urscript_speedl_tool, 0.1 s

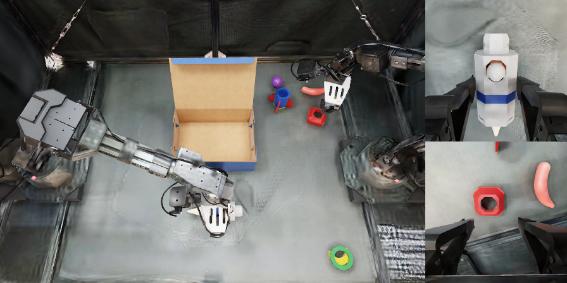R 334 749 489, 1 100 0, 33 0 94, 60. L 5 791 173, 1 100 1, 0 1 -100, 48. Camera 828, -2 90 43, 100 2 0

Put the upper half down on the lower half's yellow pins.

speedl(in_tool([0.021, -0.026, 0.051, 0.00, 0.00, 0.00]), a=5) # right
rq_move(4) # right
speedl(in_tool([-0.002, -0.003, 0.011, 0.00, -0.04, 0.00]), a=5) # left
rq_move(0) # left
